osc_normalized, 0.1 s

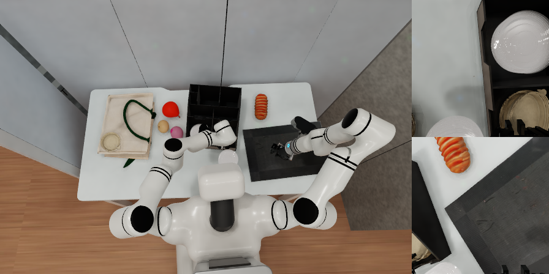R 283 -269 130, 13 22 -97, -50 -83 -26, 22. L 375 -46 56, 21 -4 -98, 96 -20 21, 12. Camera -40 37 1278, 34 0 -94, -4 -100 -1

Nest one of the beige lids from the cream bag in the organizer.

[0.000, 0.000, 0.000, 0.000, 0.000, 0.000, 0.28, 0.001, 0.000, 0.004, 0.000, 0.000, 0.000, 0.60]
